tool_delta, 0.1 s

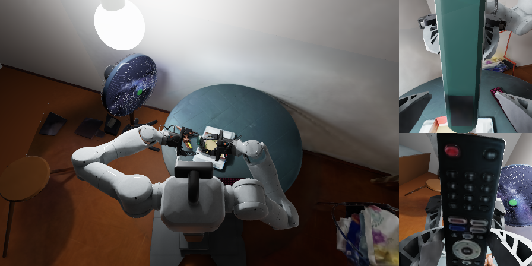R 36 1022 497, -91 31 27, 17 -29 94, 47. L 14 1065 513, 97 18 -12, -18 29 -94, 78. Camera 1305, 2 88 48, 100 -2 0

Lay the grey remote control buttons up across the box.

R498499494500500500454 L499499494500500500501
